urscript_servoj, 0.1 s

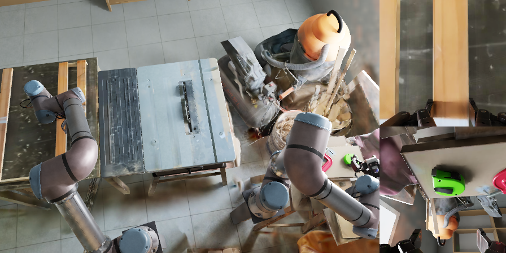R joints -41 -94 127 -101 -40 -119, 42 -773 198, 75 -32 -58, 38 92 -2, 80. L joints 99 -41 64 -110 -89 20, 740 560 43, -4 0 -100, 18 98 -1, 52. Camera -69 95 1512, 35 -11 -93, -30 -95 0
servoj([-0.7140, -1.6387, 2.2204, -1.7575, -0.6929, -2.0818]) # right
rq_move(22) # right
servoj([1.7322, -0.7188, 1.1113, -1.9190, -1.5594, 0.3465]) # left
rq_move(104) # left

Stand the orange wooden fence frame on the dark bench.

rq_move(23) # right
servoj([1.7298, -0.7208, 1.1101, -1.9183, -1.5532, 0.3438]) # left
rq_move(44) # left
